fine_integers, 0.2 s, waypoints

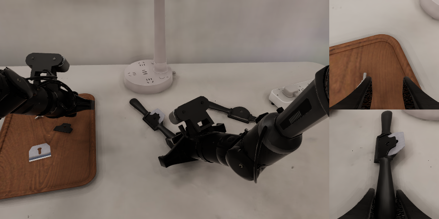R 437 -49 11, 68 50 -54, 59 -81 0, 22. L 509 196 57, 73 -12 -67, -14 -99 3, 31. Camera -5 -20 468, 77 -1 -64, -1 -100 0
43689,-4913,1125,-23953,-7813,-13059,2161,50928,19627,5718,27876,-1760,12421,3122

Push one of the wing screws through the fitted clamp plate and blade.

43664,-4931,1110,-23941,-7797,-13079,1832,50988,23491,5829,28115,162,13318,2984
